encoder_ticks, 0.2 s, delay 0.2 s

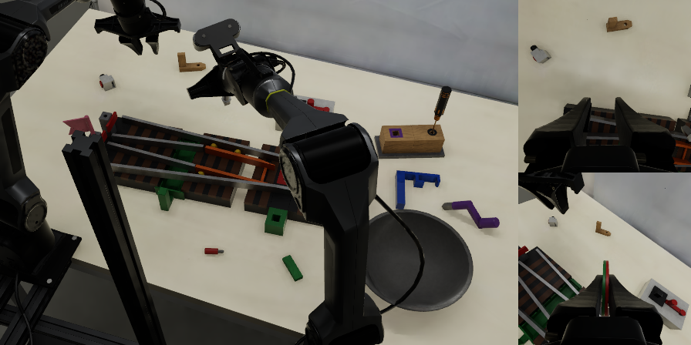R joints 42 101 -74 -10 16 5, 365 68 227, 58 51 -63, 72 -69 11, 6. L joints -6 106 -91 2 66 -22, 418 272 186, 26 2 -96, 33 -94 7, 28. Camera -360 -317 960, 57 25 -78, 40 -92 0
2523,3199,1201,1939,2235,2103,6,1984,3256,1008,2069,2797,1793,28

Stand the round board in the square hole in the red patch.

2491,3146,1240,1874,2365,2332,0,1984,3256,1008,2069,2797,1793,28
